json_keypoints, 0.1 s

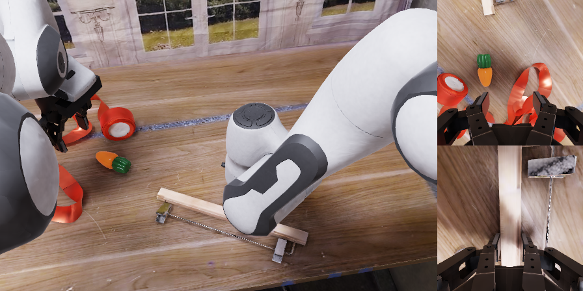R 446 -66 22, 0 0 -100, -86 51 0, 27. L 606 268 188, 0 0 -100, -79 61 0, 60. Camera -16 77 860, 62 -12 -78, -18 -98 0
{"right": {"points": [445.5, -66.6, 142.0, 465.9, -78.2, 22.1, 425.8, -54.4, 22.0]}, "left": {"points": [606.3, 268.6, 307.9, 574.4, 292.7, 187.9, 637.3, 243.6, 187.9]}}

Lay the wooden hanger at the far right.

{"right": {"points": [446.9, -66.6, 144.4, 455.0, -71.3, 24.4, 437.7, -61.1, 24.5]}, "left": {"points": [606.1, 268.7, 307.8, 574.3, 292.7, 187.8, 637.2, 243.8, 187.8]}}
